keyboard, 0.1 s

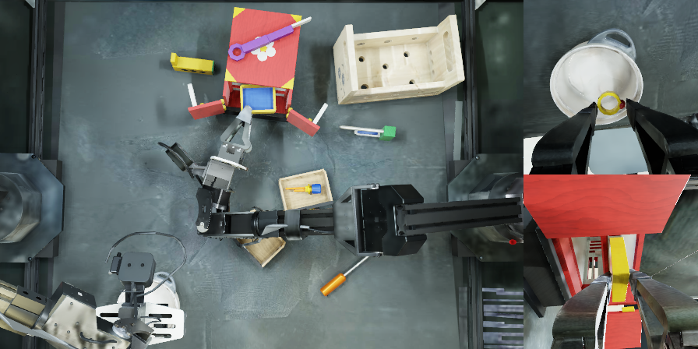R -12 846 163, 29 -3 96, 0 -100 -3, 14. L -181 846 -187, 3 100 0, 100 -3 -1, 27. Camera 952, 2 100 7, 100 -2 0

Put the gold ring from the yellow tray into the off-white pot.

R> x14 L> f1 s1 x27
